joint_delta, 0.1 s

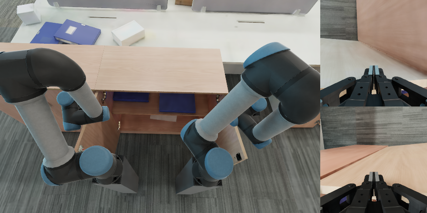R joints -238 -62 143 -182 -73 33, 385 -484 388, 34 0 -94, -94 0 -34, 1. L joints -167 -59 145 -196 -94 -78, 385 456 387, 34 0 -94, 94 0 34, 1. Camera -150 2 1402, 48 -1 -88, 2 -100 2

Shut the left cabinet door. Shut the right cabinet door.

R510497520483497509499 L475497517484508477499
